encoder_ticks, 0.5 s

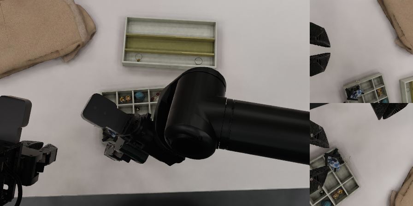R joints -47 -20 84 -96 -69 55 -28, 324 81 60, 21 37 -90, 87 -50 0, 38. L joints -14 69 -53 -123 90 34 45, 301 233 85, 35 -10 -93, -26 -97 0, 13. Camera 157 3 943, 26 -1 -97, -4 -100 0
1510,1817,3000,951,1259,2668,1735,38,1890,2828,1440,651,3076,2434,2561,13

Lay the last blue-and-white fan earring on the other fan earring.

1500,1808,2981,922,1232,2691,1711,39,1890,2828,1440,651,3076,2434,2561,13
